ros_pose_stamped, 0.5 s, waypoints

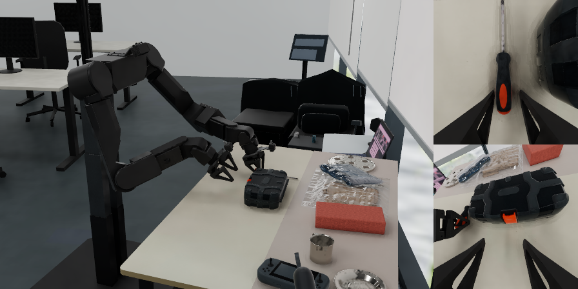R 466 16 73, 75 23 -62, 8 -96 -26, 66. L 525 197 18, 39 0 -92, 1 -100 1, 45. Camera 998 -1598 813, -33 88 -34, 94 35 0
right_pose: {position: {x: 0.4658, y: 0.0160, z: 0.0732}, orientation: {x: -0.901, y: 0.019, z: -0.412, w: 0.134}}
right_gripper: {position: 0.0658}
left_pose: {position: {x: 0.5247, y: 0.1975, z: 0.0180}, orientation: {x: 0.980, y: 0.005, z: 0.198, w: 0.002}}
left_gripper: {position: 0.0448}

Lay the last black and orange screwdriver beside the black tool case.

right_pose: {position: {x: 0.4659, y: 0.0168, z: 0.0733}, orientation: {x: -0.899, y: 0.022, z: -0.416, w: 0.136}}
right_gripper: {position: 0.0665}
left_pose: {position: {x: 0.5052, y: 0.2102, z: 0.0778}, orientation: {x: 0.978, y: 0.003, z: 0.210, w: 0.001}}
left_gripper: {position: 0.0452}
